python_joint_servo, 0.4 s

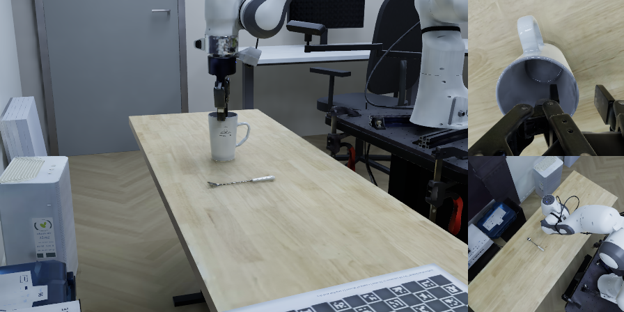R joints -13 31 -1 -113 -5 143 18, 591 -153 135, -3 -5 -100, 46 89 -6, 40. Camera 1087 1243 466, -34 -89 -29, -94 35 0
arm.servo_j([-0.223, 0.535, -0.020, -1.971, -0.088, 2.499, 0.307])
arm.gripper.move(0.040)

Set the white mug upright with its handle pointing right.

arm.servo_j([-0.221, 0.564, -0.023, -1.965, -0.090, 2.527, 0.310])
